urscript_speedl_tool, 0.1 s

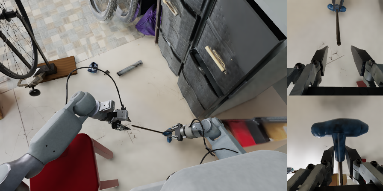R 125 1118 220, -65 76 5, -8 0 -100, 20. L -70 967 233, 57 82 -9, 0 -11 -99, 41. Camera 1194, 0 93 38, 100 0 0

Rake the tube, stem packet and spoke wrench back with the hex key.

speedl(in_tool([0.000, 0.000, 0.000, 0.00, 0.00, 0.00]), a=5) # right
rq_move(255) # right
speedl(in_tool([0.035, 0.019, 0.100, -0.09, 0.03, 0.01]), a=5) # left
rq_move(179) # left
